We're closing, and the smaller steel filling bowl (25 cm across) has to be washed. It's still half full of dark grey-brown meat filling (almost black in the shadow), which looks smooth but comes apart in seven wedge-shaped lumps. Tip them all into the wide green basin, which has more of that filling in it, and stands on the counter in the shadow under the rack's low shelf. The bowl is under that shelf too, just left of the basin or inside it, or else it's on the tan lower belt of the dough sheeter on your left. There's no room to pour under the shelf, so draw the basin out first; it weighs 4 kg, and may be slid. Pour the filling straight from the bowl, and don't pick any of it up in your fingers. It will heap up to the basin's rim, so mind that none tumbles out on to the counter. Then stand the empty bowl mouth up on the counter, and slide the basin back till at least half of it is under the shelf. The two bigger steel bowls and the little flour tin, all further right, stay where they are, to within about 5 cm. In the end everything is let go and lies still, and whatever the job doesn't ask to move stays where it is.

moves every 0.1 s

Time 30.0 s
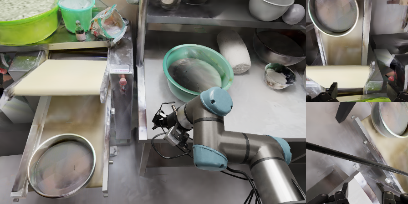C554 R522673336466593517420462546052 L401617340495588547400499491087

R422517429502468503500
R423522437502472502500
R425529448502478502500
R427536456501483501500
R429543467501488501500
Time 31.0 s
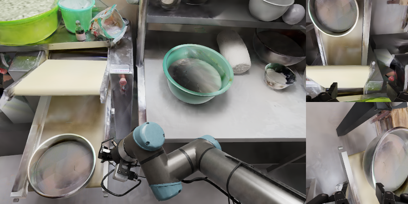C554 R478695314460591507410459517052 L401617340495588547400499491087

R453541493
R464532494
R476522496
R486513498
R493508499
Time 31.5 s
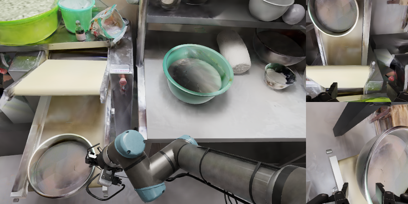C554 R467704313460591507410459517052 L401617340495588547400499491087

R497504500
R499502500
hold
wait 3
R499503500
R497505500
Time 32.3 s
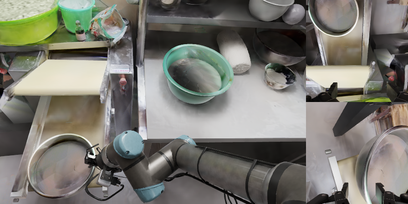C554 R467705313460591507410459517052 L401617340495588547400499491087

R493512499
R490518498
R486524498
R484529497
R483530497
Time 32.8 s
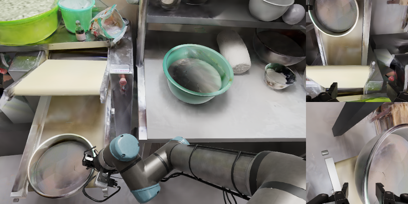C554 R463710313460591507410459517052 L401617340495588547400499491087

R483531497
R486526498500500500460
R489521498500500500460
R493513499500500500460
R496508499
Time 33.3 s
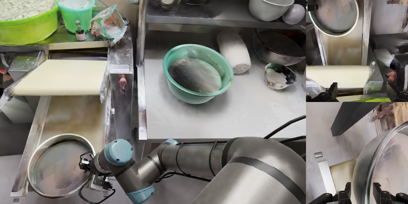C554 R460717312460591507410459517035 L401617340495588547400499491087

R498504499500500500460
R499502500500500500473
R501502499500501500487
R501502499500501500488
R501501499500500500490
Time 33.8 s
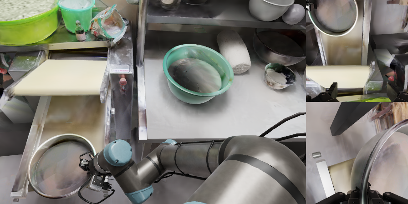C554 R459718313460591508410459517010 L401617340495588547400499491087

R501501499500500500490
R501501499499500500490
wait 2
R501501499
R501501499
R501501499
R501501499
R501498498
R501496498
R501487496500500499490
R501478495500499498490
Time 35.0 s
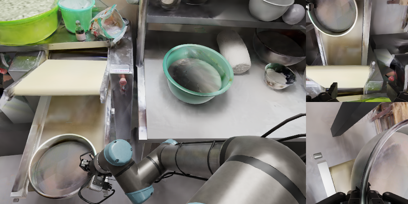C554 R459717312460592507410460518010 L401617340495588547400499491087

R504467496
R508457498500499498490
R522450502
R534444506
R550440511501498500490
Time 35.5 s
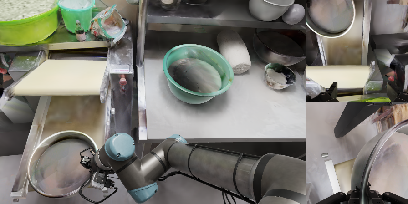C554 R464705312463593506409462517010 L401617340495588547400499491087

R562437514
R571437516500497500490
R576436517
R578436518
R579436518500498501490
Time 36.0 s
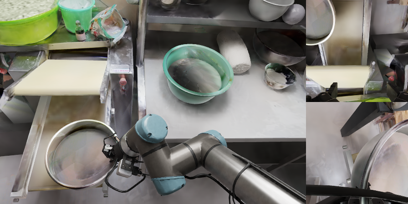C554 R485687316463593505408463515010 L401617340495588547400499491087

R579438522501497500490
R579439525501497500490
R579445532501496500490
R578448537501496499490
R578454545501496499490
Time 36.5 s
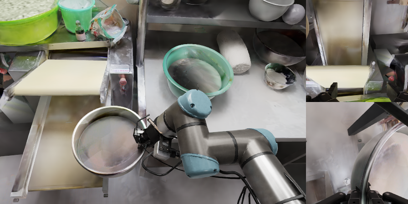C554 R510670324464593504408464512010 L401617340495588547400499491087

R578458551500495498490
R578463558500495497490
R578467563500495497490
R578470567500494496490
R578472569500494496490
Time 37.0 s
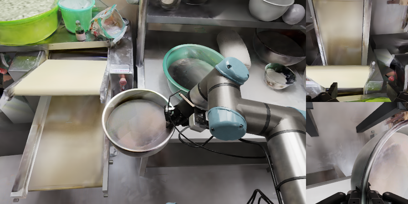C554 R533660341467594502406467507010 L401617340495588547400499491087

R578473570500494496490
R579474571500494496490
R578474572501494496490
R577474572501494495490
R573475573501494494490
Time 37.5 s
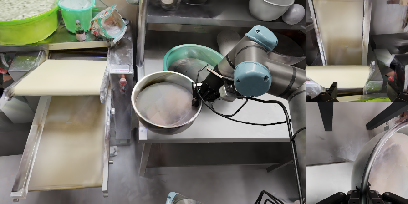C554 R557652361471596500404471501010 L401617340495588547400499491087

R570476573501495492490
R564477575501495491490
R559478576501495489490
R553479577501495487490
R548480579502495486490
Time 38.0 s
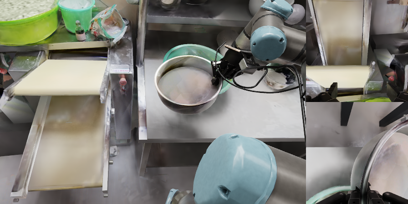C554 R577645383481598499402481496010 L401617340495588547400499491087

R542481580502495484490
R536481581502495482490
R532482583503495480490
R529482583503495479490
R528482584504495479490
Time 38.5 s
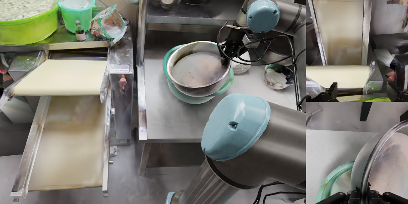C554 R589640407500600500400500490010 L401617340495588547400499491087

R527482584504495479490
R531482582504495477490
R535481581505494475490
R544481577506493472490
R552480573507492470490
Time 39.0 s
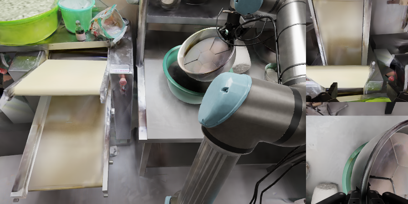C554 R600636431525597504404525485009 L401617340495588547400499491087

R554481565507491470491
R555481558507491471492
R545484545506493476492
R536487534505495481492
R523490522504497487492
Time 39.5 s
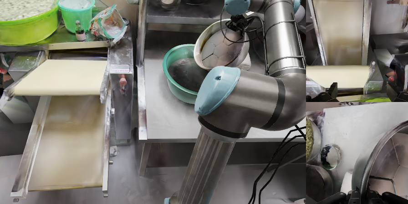C554 R615632446549586511416551479008 L401617340495588547400499491087

R514493513502498492492
R507494507502499496492
R504495503
R502496501
R501496500
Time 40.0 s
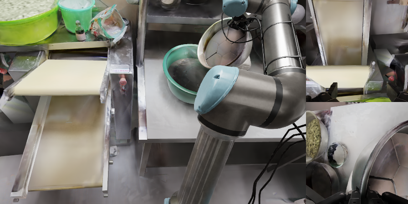C554 R618631449553584513419555479008 L401617340495588547400499491087

R501497500
R501498499
R501498499
R500498499
hold
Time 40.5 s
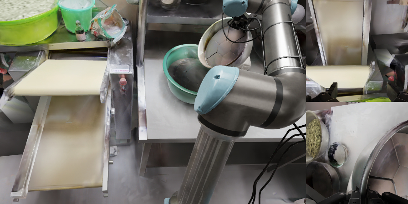C554 R618630449553583514419555479008 L401617340495588547400499491087

hold
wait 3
R499500501500499498492
R499499502501498497492
R497497505503495493492
R495494508504492489492
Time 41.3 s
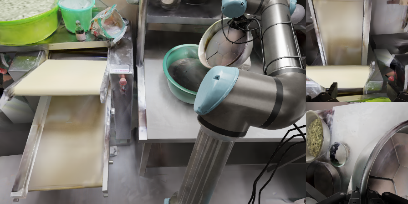C554 R618630449555582515421557478008 L401617340495588547400499491087

R493491511506489484492
R491489513508487480492
R489488513509486478492
R487488512510486477492
R485488509510487478492
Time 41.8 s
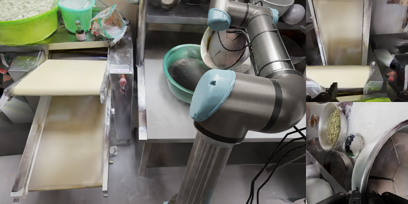C554 R616627453568568529437573474008 L401617340495588547400499491087

R484490506510488479492
R482491502510490481492
R480493499509491483492
R479494496509493484492
R478494495509493485492
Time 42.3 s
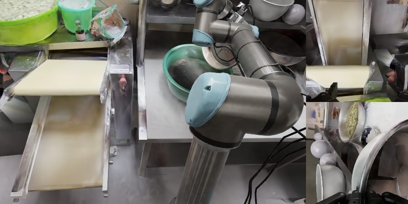C554 R611625454576550542456586475008 L401617340495588547400499491087

R477495494509494485492
R477496493509495485492
R476498491509496485492
R476501490509497485492
R476501487510498485492
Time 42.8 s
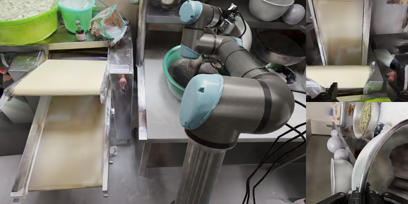C554 R604623452580533550472594482008 L401617340495588547400499491087

R476502486510498485492
R474502484510499485492
R473502482510499485492
R471501480511500484492
R469500479511500484492
